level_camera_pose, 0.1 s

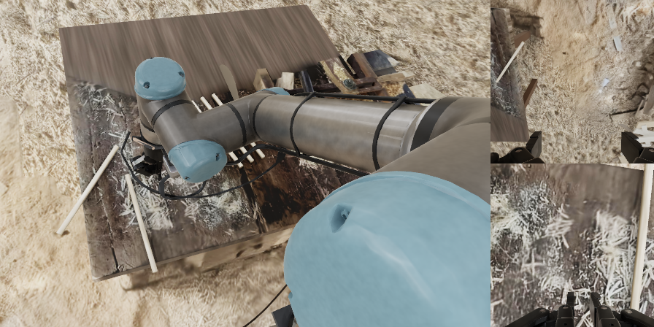R -48 715 373, 1 100 0, -88 1 -47, 20. L -437 323 148, -16 87 46, -93 2 -37, 87. Camera 763, 17 85 50, 98 -19 0
R488679343501600500412501453020 L391581287484587546407502463087

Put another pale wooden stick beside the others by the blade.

R479679319501600500408501461021
